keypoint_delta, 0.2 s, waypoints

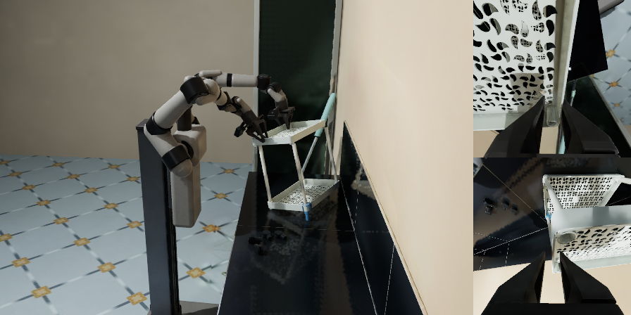R 117 604 1883, 58 76 -28, 55 -11 83, 25. L 233 630 2144, 20 98 -4, -82 18 55, 25. Base. Camera 925, 0 34 94, 100 0 0

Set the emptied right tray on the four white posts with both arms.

R498493502499500496504499504 L499499502492501504500501500
